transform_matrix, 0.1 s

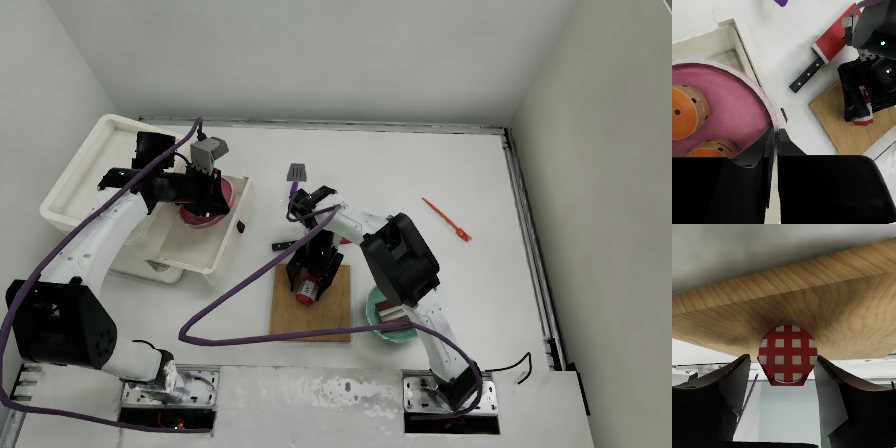R 225 17 37, -38 13 -91, -33 -94 0, 59. L 358 204 193, 43 -54 -72, -53 -80 29, 4. Camera -89 -42 963, 47 0 -88, 3 -100 2
right matrix: 0.861 -0.333 -0.385 0.225 -0.305 -0.943 0.135 0.017 -0.408 0.002 -0.913 0.037; gripper: 0.059
left matrix: 0.732 -0.529 0.429 0.358 -0.259 -0.799 -0.543 0.204 0.630 0.286 -0.722 0.193; gripper: 0.004

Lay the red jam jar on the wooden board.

right gripper: 0.060
left matrix: 0.697 -0.572 0.432 0.361 -0.318 -0.787 -0.529 0.218 0.642 0.232 -0.730 0.182; gripper: 0.000
